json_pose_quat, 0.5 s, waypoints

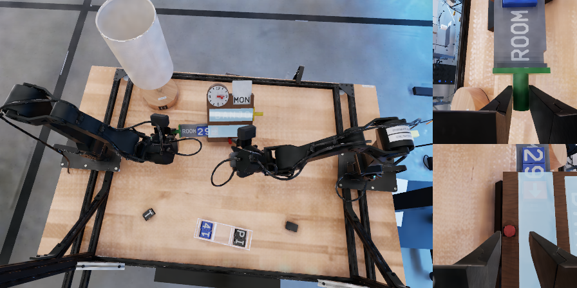R 56 -16 84, 56 56 -61, 70 8 71, 24. L 92 208 67, 68 -38 -63, -70 -7 -71, 14. Camera -241 29 905, 34 2 -94, 7 -100 0
{"right": {"position": [0.056, -0.016, 0.084], "rotation": [0.071, 0.523, 0.730, 0.434], "gripper": 0.024}, "left": {"position": [0.092, 0.208, 0.067], "rotation": [0.139, -0.606, 0.669, -0.407], "gripper": 0.014}}

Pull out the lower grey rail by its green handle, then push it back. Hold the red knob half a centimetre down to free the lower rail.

{"right": {"position": [0.056, -0.016, 0.085], "rotation": [0.070, 0.523, 0.728, 0.438], "gripper": 0.045}, "left": {"position": [0.090, 0.233, 0.067], "rotation": [0.141, -0.604, 0.672, -0.405], "gripper": 0.000}}
